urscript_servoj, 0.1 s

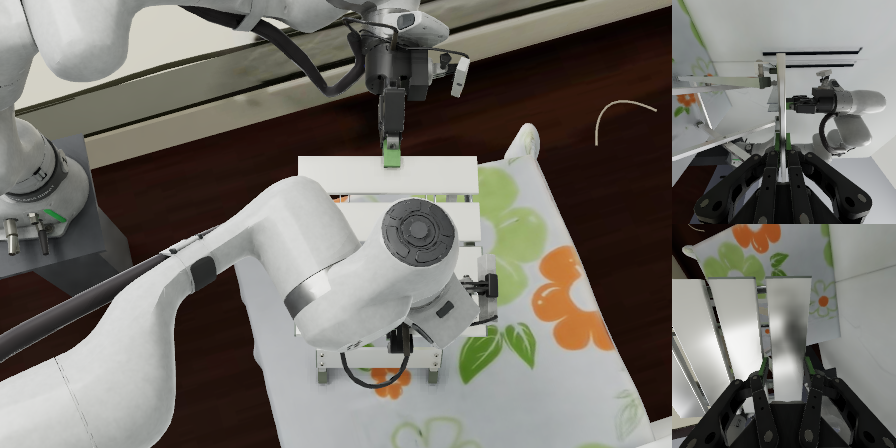R joints 13 -8 0 -112 -1 104 30, 505 -177 385, 0 -2 -100, -27 -96 2, 61. L joints -6 27 11 -99 -82 71 39, 565 30 379, -29 -96 0, 0 0 100, 11. Camera 375 -351 1439, 8 28 -96, 96 -27 0
servoj([0.2257, -0.1427, -0.0066, -1.9543, -0.0252, 1.8099, 0.5255]) # right
rq_move(83) # right
servoj([-0.1006, 0.4735, 0.1844, -1.7200, -1.4304, 1.2397, 0.6865]) # left
rq_move(225) # left

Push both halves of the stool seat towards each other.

servoj([0.2261, -0.1509, -0.0099, -1.9612, -0.0268, 1.8141, 0.5291]) # right
rq_move(57) # right
servoj([-0.0972, 0.4693, 0.1820, -1.7237, -1.4272, 1.2472, 0.6894]) # left
rq_move(255) # left
